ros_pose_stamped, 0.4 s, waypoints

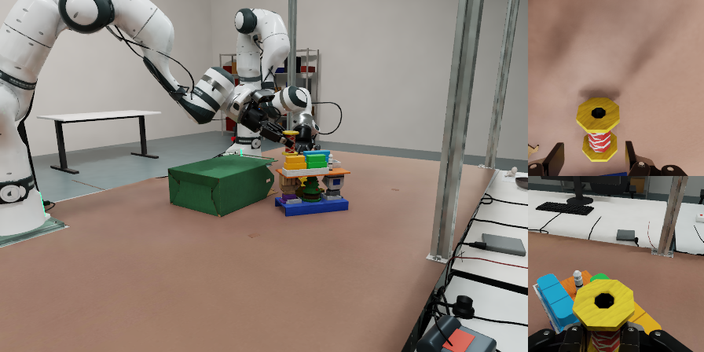R 509 88 218, 84 20 -50, 23 -97 0, 29. L 398 375 71, 33 -45 -83, 81 58 0, 62. Camera 1120 -907 397, -57 79 -24, 81 58 0
right_pose: {position: {x: 0.5092, y: 0.0884, z: 0.2180}, orientation: {x: -0.861, y: -0.100, z: -0.496, w: 0.058}}
right_gripper: {position: 0.0290}
left_pose: {position: {x: 0.3979, y: 0.3751, z: 0.0715}, orientation: {x: 0.436, y: 0.851, z: -0.133, w: 0.259}}
left_gripper: {position: 0.0622}

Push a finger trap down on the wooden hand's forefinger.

right_pose: {position: {x: 0.5179, y: 0.0963, z: 0.2247}, orientation: {x: -0.853, y: -0.093, z: -0.511, w: 0.053}}
right_gripper: {position: 0.0000}
left_pose: {position: {x: 0.3979, y: 0.3752, z: 0.0715}, orientation: {x: 0.436, y: 0.851, z: -0.133, w: 0.259}}
left_gripper: {position: 0.0621}
